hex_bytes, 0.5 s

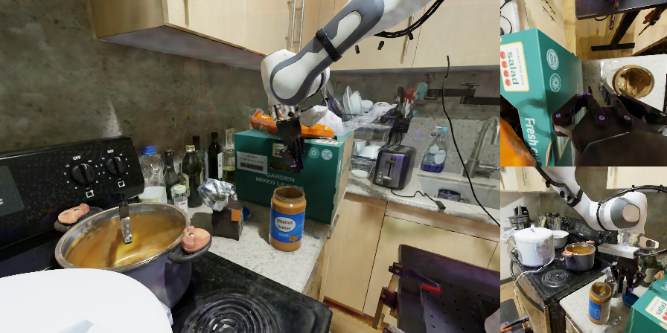R 161 231 699, 29 95 4, -54 20 -82, 29. Camera 451, 1 31 95, 100 -2 0

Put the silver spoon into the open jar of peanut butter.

AAB8C992161241476AAB6
